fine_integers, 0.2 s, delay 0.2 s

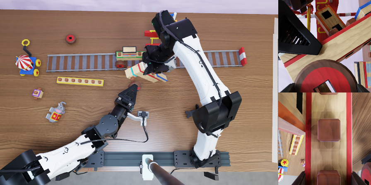R 334 -18 222, -14 47 -87, -96 -28 0, 31. L 257 23 209, 87 -49 -6, -3 7 -100, 51. Camera 40 21 912, 28 -2 -96, 0 -100 2
33409,-1797,22171,-22172,16689,5826,3125,25689,2281,20910,-9159,16429,-15008,5098

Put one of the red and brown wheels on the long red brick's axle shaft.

33402,-1786,22190,-22183,16664,5827,0,26551,2223,21673,-9138,16159,-15170,1031
